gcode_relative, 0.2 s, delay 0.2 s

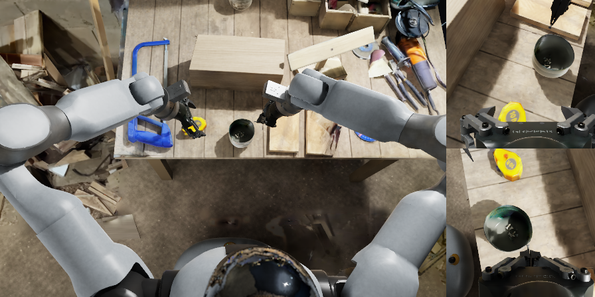R 504 -76 88, 10 33 -94, 97 -25 1, 2. L 498 110 100, 12 -44 -89, -94 -33 4, 101. Camera 67 42 1169, 30 0 -95, 0 -100 0

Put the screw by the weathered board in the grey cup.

T1 G91 G1 X-0.9 Y1.5 Z-0.2 A-0.2 B-0.1 C0.3 S0.0
T2 G91 G1 X0.0 Y0.0 Z0.0 A0.0 B0.0 C0.0 S101.8
